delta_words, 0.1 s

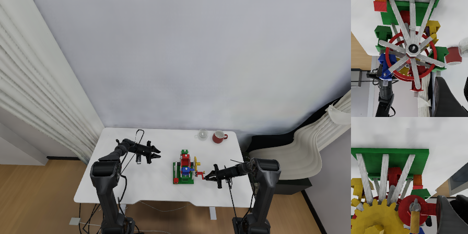R 231 982 332, -76 65 0, 2 1 -100, 12. L -89 870 441, 77 64 10, -13 0 99, 23. Camera 1103, 2 75 66, 100 -2 0

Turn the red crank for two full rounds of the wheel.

R left 2 up 20 away 8 tipaway 0 close 12 L right 0 tipaway 0 open 1
